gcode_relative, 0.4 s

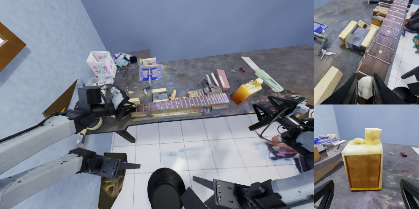R 401 -439 81, 81 58 -4, 58 -81 0, 97. L 276 189 114, 54 -65 -54, -76 -64 1, 24. Camera 46 -13 564, 49 16 -86, 18 -98 -8

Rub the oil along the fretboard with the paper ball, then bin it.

T1 G91 G1 X0.0 Y0.0 Z0.0 A0.0 B0.0 C0.0 S98.0
T2 G91 G1 X-1.3 Y9.6 Z14.1 A0.1 B-0.5 C-0.1 S17.1
